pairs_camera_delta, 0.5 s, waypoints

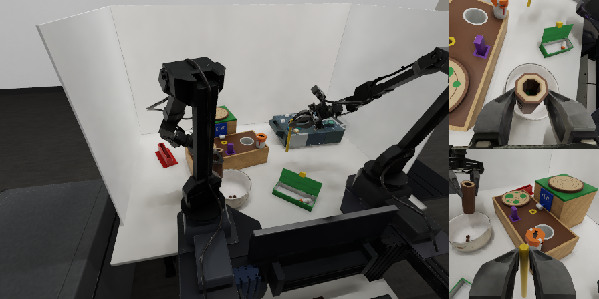R 268 -104 872, -89 28 37, 14 -59 79, 11. L -31 31 790, 69 43 58, 49 31 -81, 39. Camera 664, 0 -81 -59

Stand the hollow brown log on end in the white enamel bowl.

R: position x=+0 y=+0 z=+0 grip=-11 | L: position x=+30 y=+3 z=+4 rotation rx=+10.5 ry=+10.0 rz=+3.3 grip=-39
